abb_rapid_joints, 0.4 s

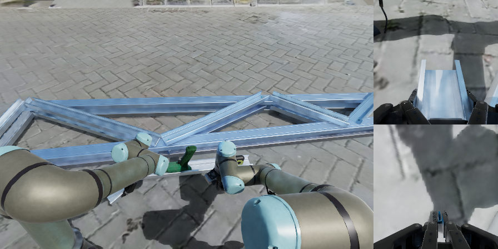R joints 93 -89 135 -136 -90 64, 368 -154 51, 0 0 -100, 87 50 0, 9. L joints 63 -80 121 -96 -76 14, 359 343 70, -38 48 -79, 73 68 7, 75. Camera -112 15 985, 71 -1 -71, -3 -100 -1
T_ROB_R: MoveAbsJ [93.1,-88.9,135.3,-136.4,-90.4,63.6], vmax, fine, tool0;
T_ROB_R: g_MoveTo 9.4;
T_ROB_L: MoveAbsJ [62.7,-80.2,120.9,-96.1,-76.1,14.5], vmax, fine, tool0;
T_ROB_L: g_MoveTo 75.0;

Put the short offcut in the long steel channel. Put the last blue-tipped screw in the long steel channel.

T_ROB_R: MoveAbsJ [94.9,-75.4,116.2,-131.0,-90.7,28.5], vmax, fine, tool0;
T_ROB_R: g_MoveTo 0.1;
T_ROB_L: MoveAbsJ [79.7,-95.5,132.0,-127.1,-78.7,14.9], vmax, fine, tool0;
T_ROB_L: g_MoveTo 34.9;
